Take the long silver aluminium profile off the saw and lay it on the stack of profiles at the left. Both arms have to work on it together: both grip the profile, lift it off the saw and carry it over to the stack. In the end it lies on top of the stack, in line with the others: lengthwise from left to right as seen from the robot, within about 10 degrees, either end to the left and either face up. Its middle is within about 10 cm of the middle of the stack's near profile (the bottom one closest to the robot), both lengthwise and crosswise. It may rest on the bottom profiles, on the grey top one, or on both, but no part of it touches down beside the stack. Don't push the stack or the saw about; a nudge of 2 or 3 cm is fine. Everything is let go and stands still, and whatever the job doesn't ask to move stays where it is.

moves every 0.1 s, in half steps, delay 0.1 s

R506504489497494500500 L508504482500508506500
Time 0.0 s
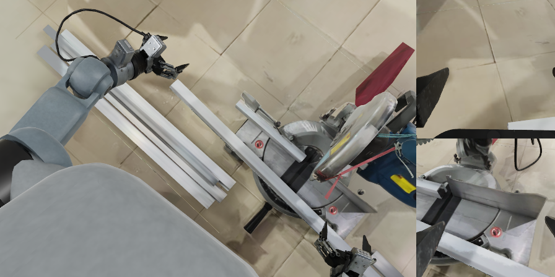C579 R595745239527558577594501466102e540651114 L485747360563559550563499422102e390685246

R512510481493486498500 L513510464501516510500
R526518466487478495500 L524514440501530516500
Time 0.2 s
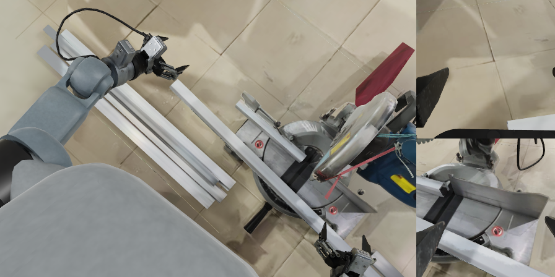C579 R595746238524559577595501470102e541650113 L486747359563561548560501420102e389685247

R529524457485472495500 L529520425500536521500
R535528449483468494500 L530522421500542524500
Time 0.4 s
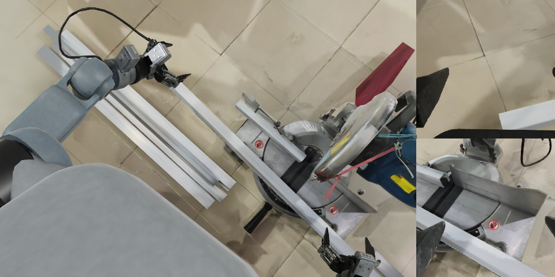C579 R597747235517562576598499479102e547647113 L488749352564565541550505414102e385682250

R535528449482464495500 L532526414499546525500
R535530452480464493500 L528524423500546527500
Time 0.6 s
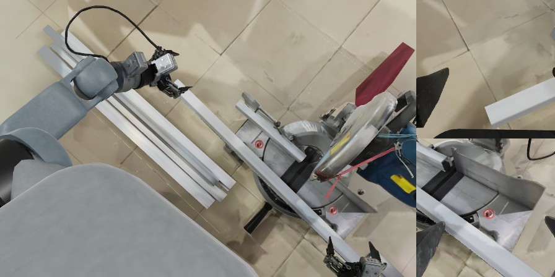C579 R599750231509566575600496492102e554643114 L491751344563571531536509407102e382679256

R533528456480464493500 L531520431500546524500
R529530460482464495500 L528522439500546524500
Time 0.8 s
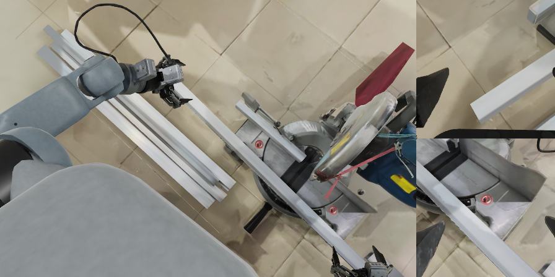C579 R601752227502570572600494502102e560641116 L492754338561575524523511403102e380676262

R528528466480464493500 L525524442502544526500
R521530467480466493500 L522522450502544526500
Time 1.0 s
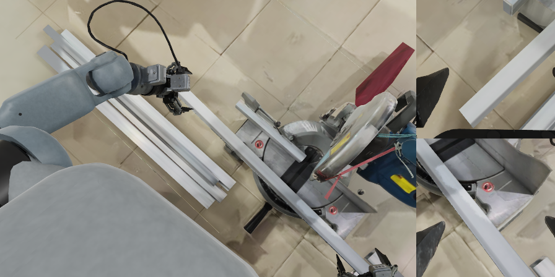C579 R604756223492576565598493520102e570637119 L495757330556582512502513401102e379674273

R518528473482464495500 L522522453500546524500
R515530475482464495500 L516524467502546526500
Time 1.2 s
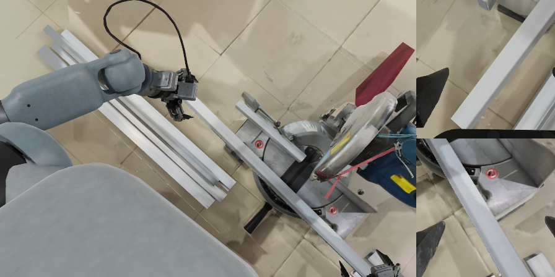C579 R605758220486580558594493533102e577635123 L497759325549587503484513402102e381673282

R518528478482464495500 L513526472502546526500
R512528484482464495500 L511524479502544526500
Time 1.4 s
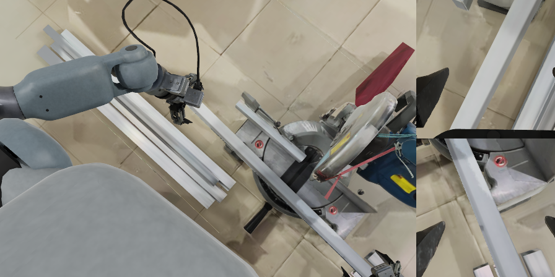C579 R606761217480584551589494546102e583634128 L498762321540591496467511406102e386673291

R513528488483464494500 L509526483502544526500
R510522496486470497500 L509522492502538523500
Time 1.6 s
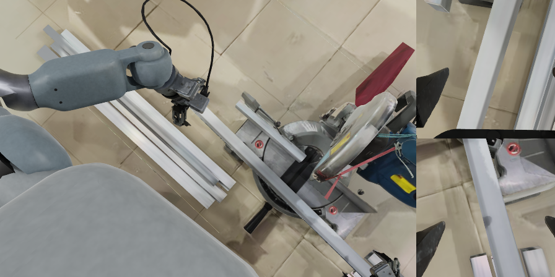C579 R607764216476587544583495555102e586635131 L499764319533594492455508411102e390673297

R508518503489476497500 L507520493502534520500
R505514506492482497500 L504514499501524513500
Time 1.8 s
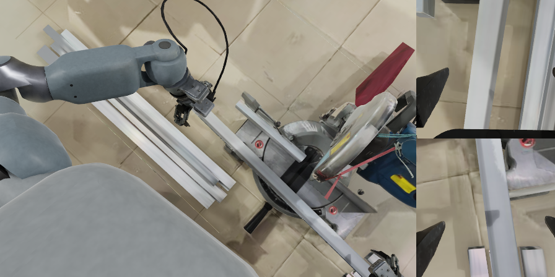C579 R608767214472590534574498567102e588640133 L499767318521597488439503421102e397675304

R503510506496488498500 L504510499500516508500
R501504501 L500508503501508504500
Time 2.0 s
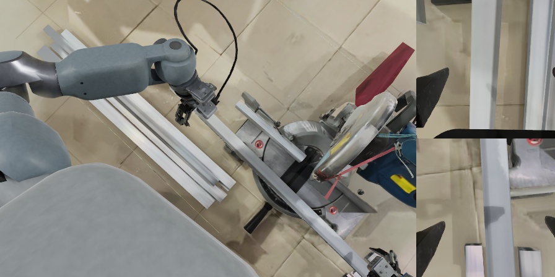C579 R608768215471591530570499571102e588643135 L499768317516598487433501426102e401675307

hold
hold
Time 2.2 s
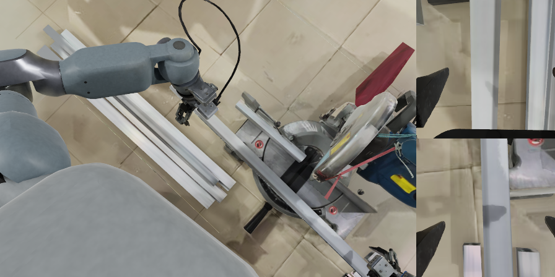C579 R608768215471591529569499572102e588644135 L500768317515598486432500427102e402675308

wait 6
R503510503 L505508506
R505518506 L511516512
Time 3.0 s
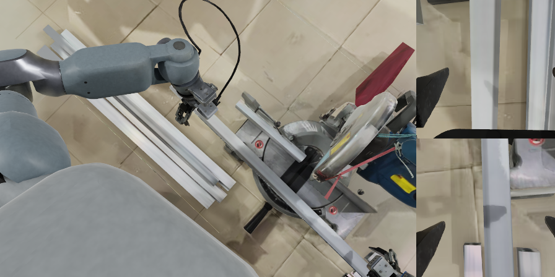C579 R608769215471591529569499572102e588644135 L500769318515598487431500427102e403676308

R504530507500504500494 L513530515500502500495
R505540506500504500494 L513542515500502500495
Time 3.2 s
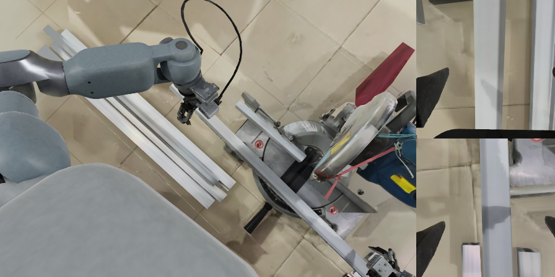C579 R609771215471591529569499572102e587647136 L501771319515598487431501428101e404677308

R501548504500502500480 L505548509499500501481
R501550504501502501483 L498550504500500503483
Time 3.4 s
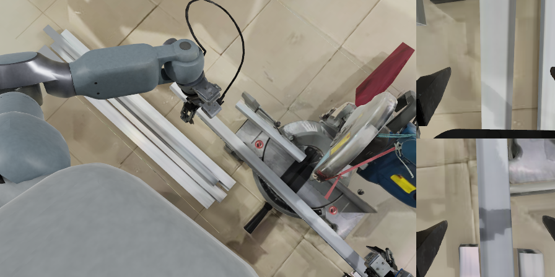C579 R609775215471591529570499571096e586651137 L503775320515598486430501428096e407679307

R501536504501502501470 L497538503501500501470
R501524501499500501478 L499524499500500500479
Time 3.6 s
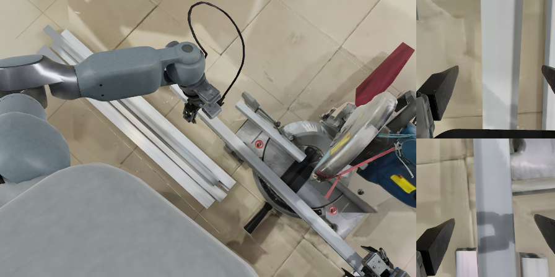C579 R609780215471591529570499571081e585655139 L503780320514598487430501428081e408680307

R501510504500500500460 L497512500499500501460
R500502506500500500460 L496506498499500501460
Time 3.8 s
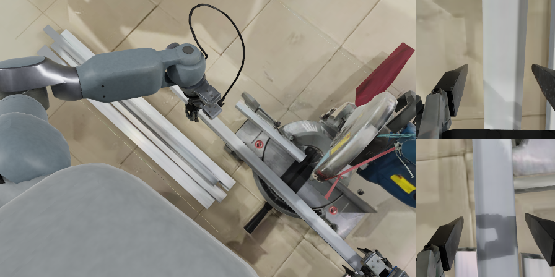C579 R609782215471591529570500571067e584657139 L503781321515598487430501428067e409681306

R500500503500500500460 L499500499500500500460
R499500501500500500460 L500498500500500500462
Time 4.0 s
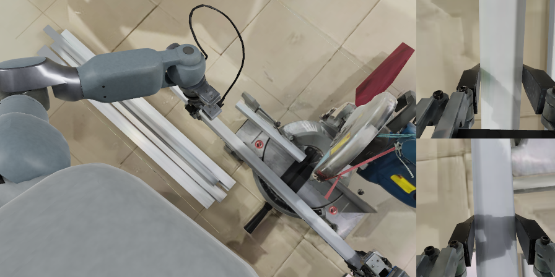C579 R609782216471591529570500571039e584657140 L502782320514598486430500428039e409681306

R499500501500500500462 L500498500500500500463
R499500501500500500462 L500500500500500500463
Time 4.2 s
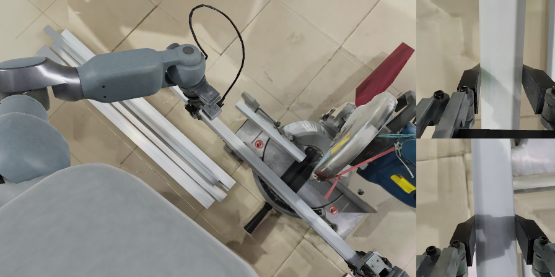C579 R609782216471591529570500571038e584657140 L502782320514598486430500428038e409681306

R499500501500500500462 L500500500500500500463
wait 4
R499490501 L500488500
R497478500 L500478500
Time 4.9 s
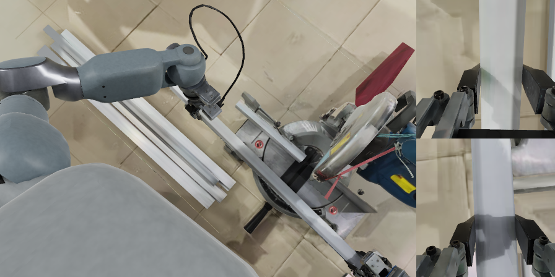C579 R609782215471591529570500571038e584657139 L502782320514598486430500428038e409681306

R499460499 L503460500
R500448497 L506448500
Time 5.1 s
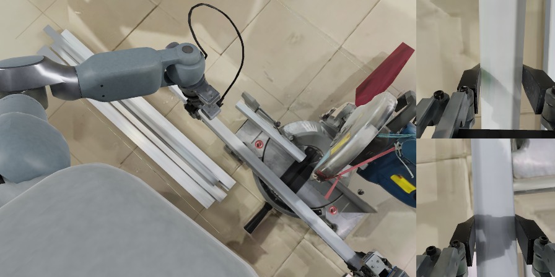C579 R608779215471591529570501571038e585655138 L502779320513598486430499429038e408680307

R488450490 L488448487
R475458482 L469456472500498497490
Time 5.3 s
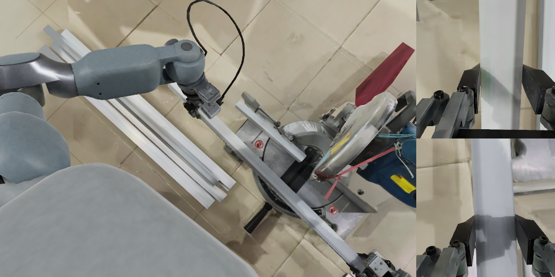C579 R608774215471591529571500571038e586650136 L501774320514598486430500429038e406678307

R448478482500494500490 L432478462500494500490
R435492491500492500490 L412492463500494500490
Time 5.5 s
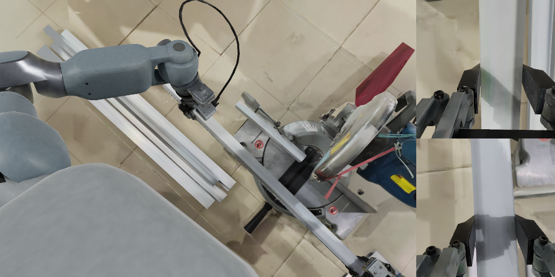C579 R605771213471591529570499571038e587644134 L497771317514598487431500428038e400675307

R419500506499492501490 L396500478499494501490
R414500519500492500490 L393500492501494501490
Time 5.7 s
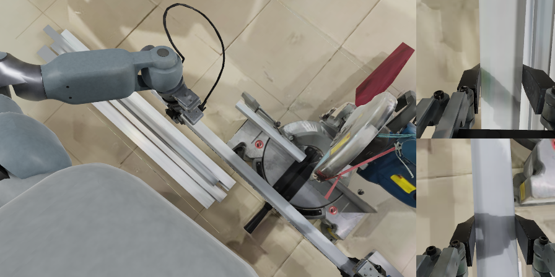C579 R600771212470591529569499573038e587641133 L490770314515598487432500426038e394671305

R409500531501494501490 L393502511
R404502534 L392504518500496503490
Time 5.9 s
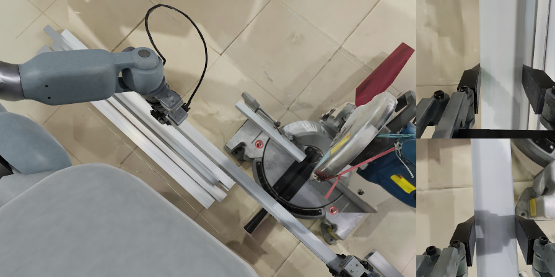C579 R590771215470591527567499575038e586640132 L477770314515598488434501425038e384662303

R404502547501496501490 L395504533501496504490
R406502554 L399506541
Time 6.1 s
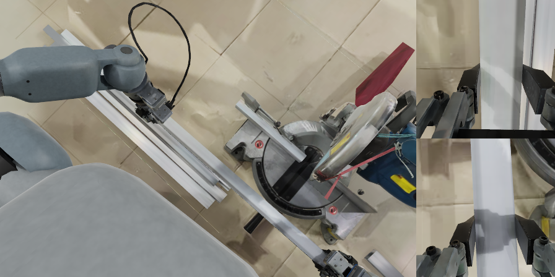C579 R580771218469591527566500575038e584643132 L466771316514598488435500424038e379654302

R405500559 L399506549503498503490
R404498561 L399508552
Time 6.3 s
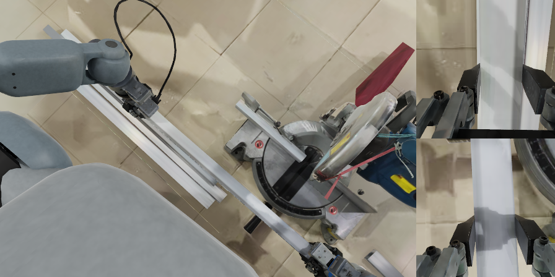C579 R571772223470592526565500576038e582648132 L457771320514598488435500424038e376647303

R405498565 L401508558504498504490
R405498568503498503490 L402508562503498506490
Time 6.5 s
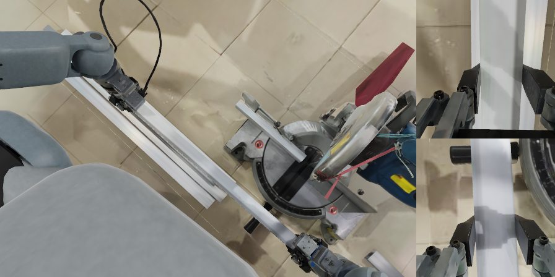C579 R562773229470592526565500576038e579654133 L447771325514598489436501423038e374640304

R406500567 L405506562
R405500568 L404508564503500503490
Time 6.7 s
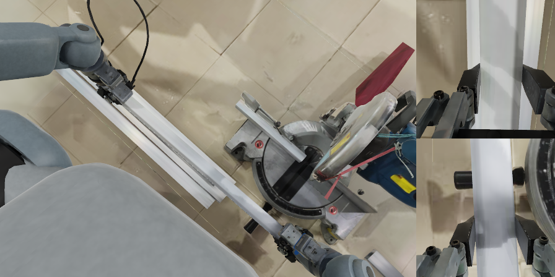C579 R555773233470592526565500576038e577659134 L441772330513599490436500423038e373636305

R404500566 L402508562504500504490
R402500562 L402508559
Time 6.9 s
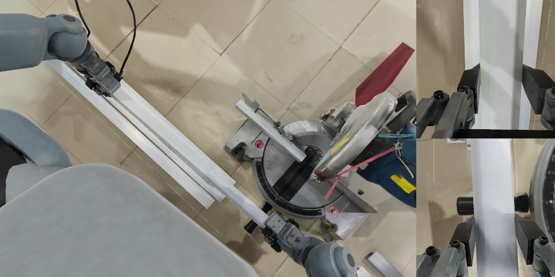C579 R544774241470592526565500576038e572668138 L429773338512599491436501423038e373632306

R401500561 L402510559
R400502559 L401510558501498504490
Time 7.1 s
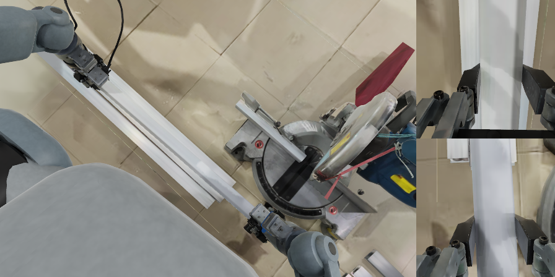C579 R535775247470592526565500576038e569675142 L420773343512599491435501424038e373630307

R398504555504498504490e436564537 L400512556
R397508551e425560533 L401514552501500504490
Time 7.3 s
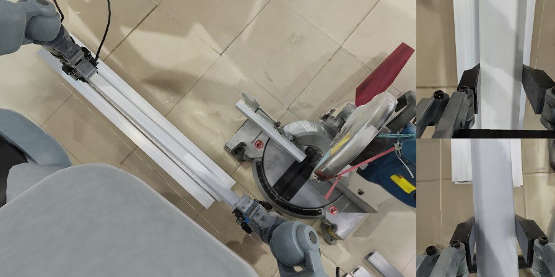C579 R526775253470591527565499576038e563681146 L411774349511599492435501424038e373630306

R393514540501502504490 L402518549
R396516541 L403520548503500503490
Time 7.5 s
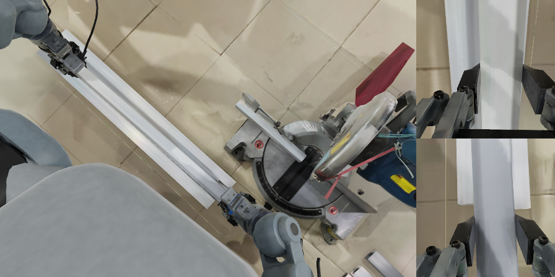C579 R516777257469591528565499576038e556687149 L401776354510599492435500424038e373633306

R411528536 L415532540
R424536532e415534529 L426540535
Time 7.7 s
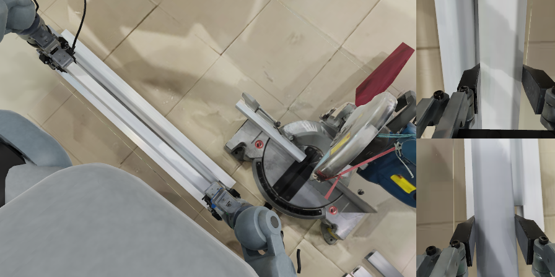C579 R506779261468591528566500575038e549692153 L392778359509599493434500425038e373638304

R447546519e416524517 L451548520
R461552508 L464552511
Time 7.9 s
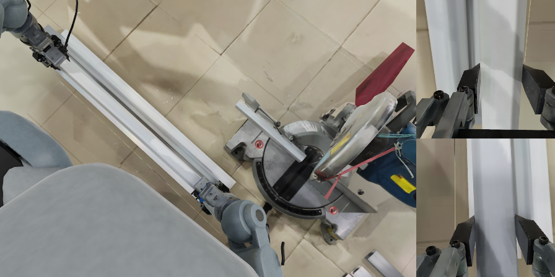C579 R499783264469591528566499575038e542695156 L386782362508599493434500425038e375645303

R484544504 L488544505
R494532503 L496532504
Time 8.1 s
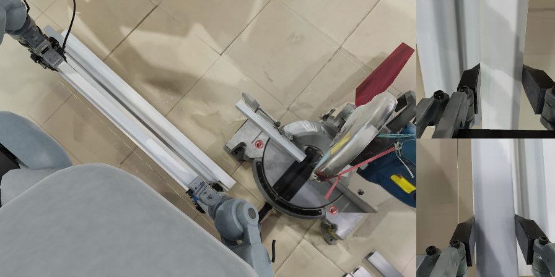C579 R497787264468590528566500575038e538696156 L383787362508599493434500425038e377650303

R497516503e472502502 L503514506
R499506501e475500499 L503504503
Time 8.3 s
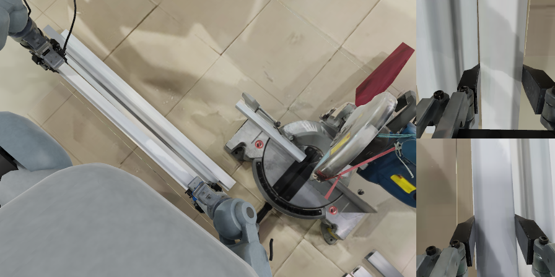C579 R496790265468591528566500575038e536697157 L382790362508599493435500424038e379654303

hold
hold
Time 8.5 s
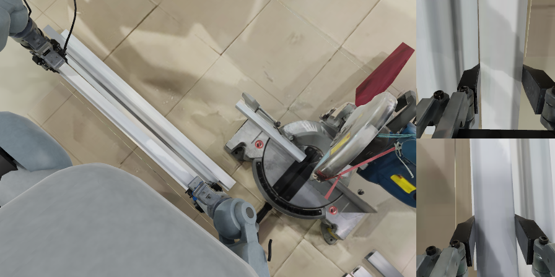C579 R496791265468591528566499575038e533697157 L382791362508599493435500424038e379654303

hold
R499506501 L504506504
R500510500 L505510506
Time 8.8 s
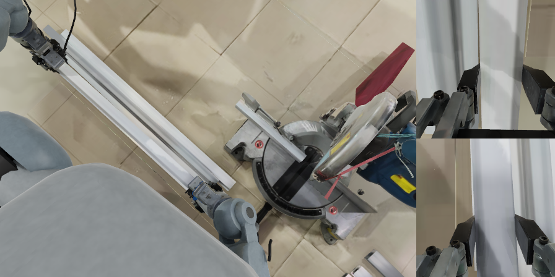C579 R496791265468591528566500575038e533697157 L382791362508599493435500424038e379654303

R500508500 L504508504
R497508500e473500497 L504508504
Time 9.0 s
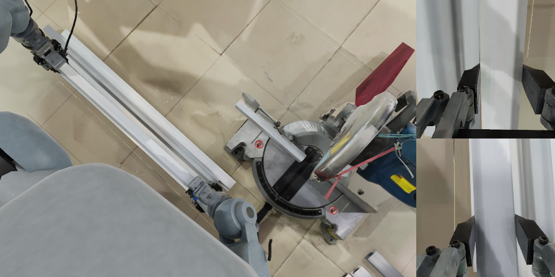C579 R496792265468590528566500575038e533697157 L383792363508599493435500424038e380656303

R497512500e466500498 L505512506
R496512496500502500490 L504512504500502500490
